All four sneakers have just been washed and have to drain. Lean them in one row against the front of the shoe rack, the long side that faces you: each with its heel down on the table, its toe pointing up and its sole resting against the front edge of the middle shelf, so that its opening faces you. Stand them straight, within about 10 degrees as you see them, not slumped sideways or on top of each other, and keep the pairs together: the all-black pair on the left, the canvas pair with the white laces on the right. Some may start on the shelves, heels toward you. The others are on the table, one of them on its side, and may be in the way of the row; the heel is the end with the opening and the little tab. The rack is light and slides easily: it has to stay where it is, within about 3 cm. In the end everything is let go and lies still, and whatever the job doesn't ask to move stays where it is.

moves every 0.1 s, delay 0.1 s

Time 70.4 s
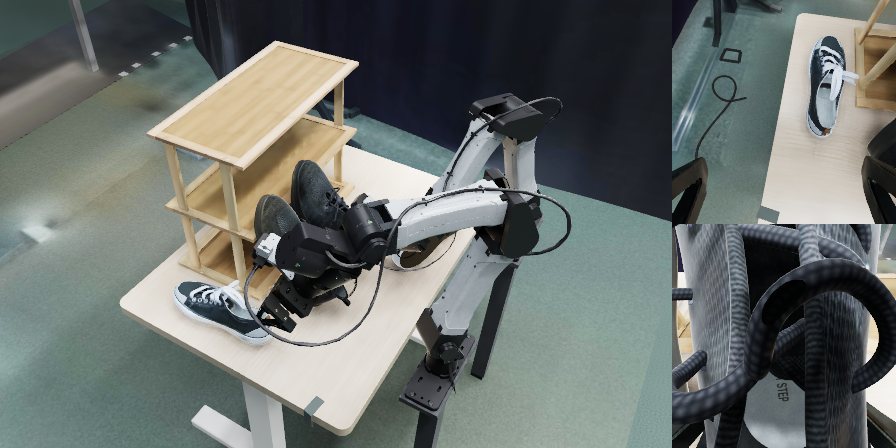C542 R499738508417536542545501589070 L467700427436572526537499593098

R504506506502502498490
R504506505502502498490
R503506505
R503506504
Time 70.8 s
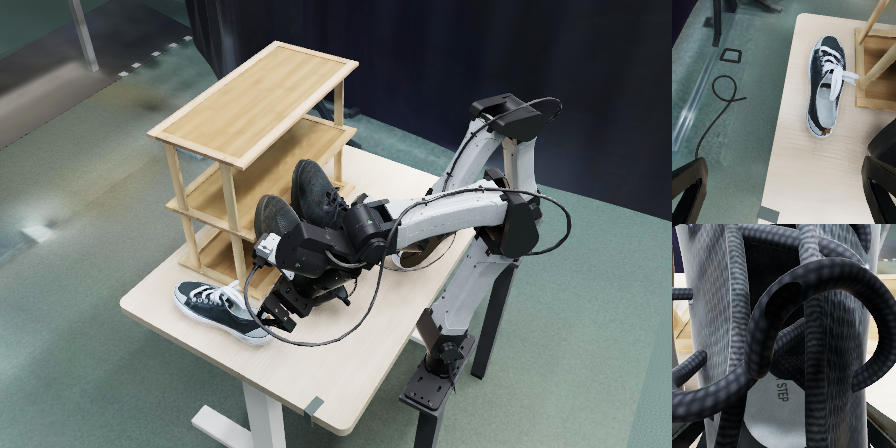C542 R499738508417535543546501589070 L467700427436572526537499593098

R503505504
R503505504
R503505503
R503505503
R503505503
R502505503502500498524
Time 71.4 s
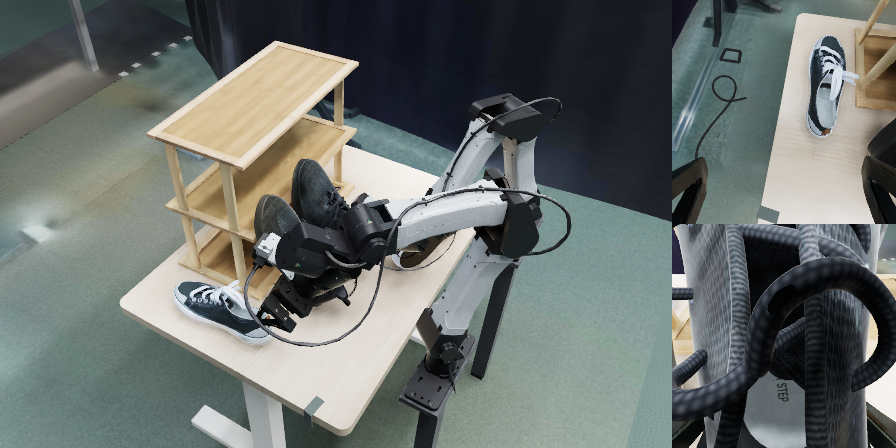C542 R499738508417535544547501588070 L467700427436572526537499593098

R502505502502500498524
R502505502501500498520
R500499494498497501500
R499499493497496501500
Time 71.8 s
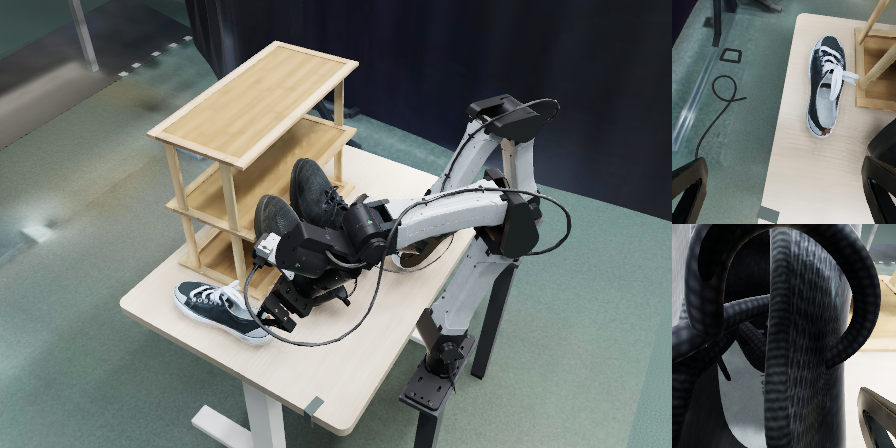C542 R500739511420535548550496587093 L467700427436572526537499593098

R500499493497496501500
R500499493497497501500
R508493489496497498500
R516487485495497496500
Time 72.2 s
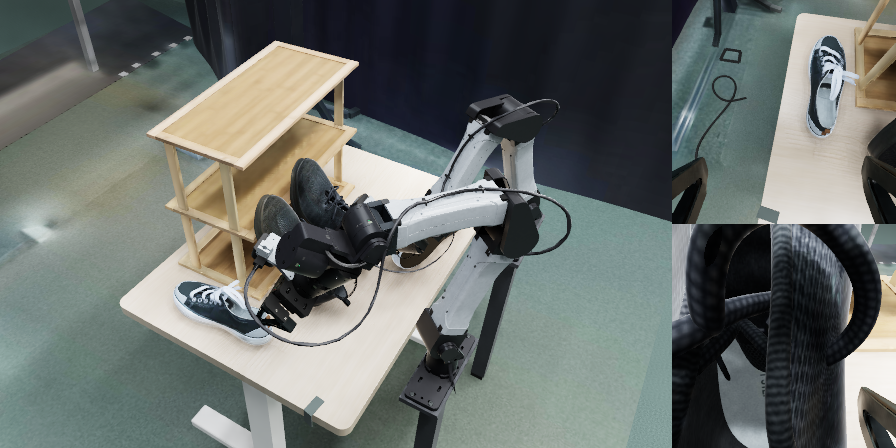C542 R500740511420536547549495587093 L467700427436572526537499593098

R523475481493498496500
R523463477489498499500
R520457476486497500500
R515453476483496501500
